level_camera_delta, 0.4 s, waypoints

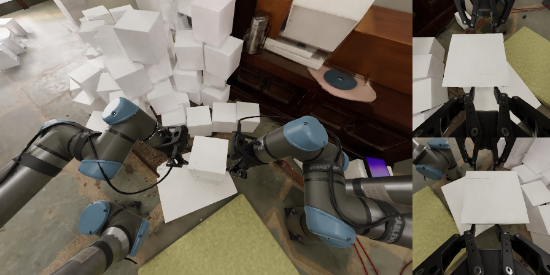R 79 539 171, -46 88 8, 16 0 99, 51. L -84 540 199, 45 89 -7, -16 0 -99, 51. Camera 829, -2 88 47, 100 2 0

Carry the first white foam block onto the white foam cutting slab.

R447502448500506500499 L452502456500506499500
